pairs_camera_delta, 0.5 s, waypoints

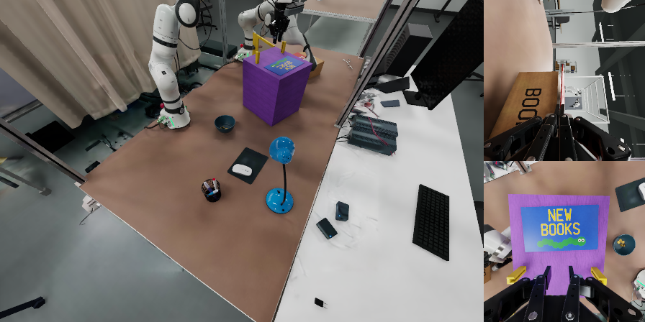R 201 -686 994, 0 59 81, -76 53 -39, 36. L 487 -862 1525, 10 -82 57, 1 -57 -82, 4. Camera 861, -1 -59 -81

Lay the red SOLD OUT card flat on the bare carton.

R: position x=+2 y=+0 z=+1 rotation rx=-0.2 ry=+0.4 rz=-0.1 grip=+1 | L: position x=+2 y=+5 z=+4 rotation rx=-1.2 ry=+1.1 rz=-0.2 grip=-4
